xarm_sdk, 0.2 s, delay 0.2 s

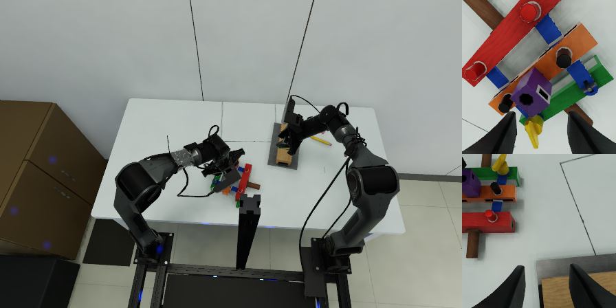R 361 -134 180, 14 56 -82, 97 -25 -1, 36. L 266 67 123, 19 -7 -98, -51 84 -15, 42. Camera -179 21 1016, 49 3 -87, 4 -100 -1
right.set_servo_cartesian([360.7, -134.4, 180.3, -179.5, -34.9, 75.5])
right.set_gripper_position(311)
left.set_servo_cartesian([265.5, 66.5, 122.5, -171.0, 7.2, -147.6])
left.set_gripper_position(357)

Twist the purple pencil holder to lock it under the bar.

right.set_servo_cartesian([360.7, -134.4, 180.5, -179.6, -35.0, 75.5])
right.set_gripper_position(313)
left.set_servo_cartesian([271.7, 64.7, 136.6, -172.0, -3.3, -130.1])
left.set_gripper_position(366)
